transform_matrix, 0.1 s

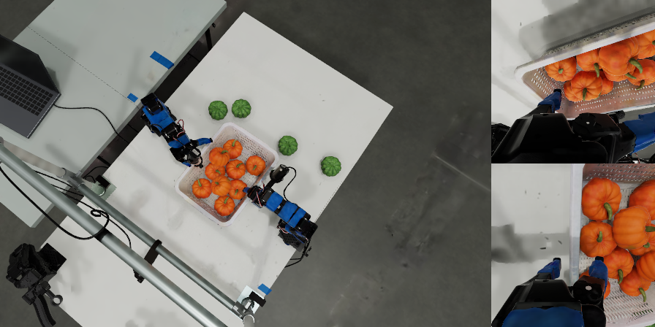R -11 -147 128, -1 19 -98, -6 98 19, 39. L -54 82 169, -12 -45 -89, 95 -31 3, 96. Camera -167 -240 1282, 19 16 -97, 64 -77 0
right matrix: -0.998 -0.064 -0.010 -0.011 -0.065 0.979 0.193 -0.147 -0.002 0.194 -0.981 0.128; gripper: 0.039
left matrix: 0.288 0.950 -0.119 -0.054 0.840 -0.310 -0.446 0.082 -0.461 0.028 -0.887 0.169; gripper: 0.096

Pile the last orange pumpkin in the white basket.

right matrix: -0.998 -0.063 -0.016 -0.011 -0.065 0.957 0.284 -0.148 -0.003 0.285 -0.959 0.158; gripper: 0.060
left matrix: 0.297 0.949 -0.109 -0.045 0.859 -0.316 -0.403 0.119 -0.417 0.026 -0.909 0.172
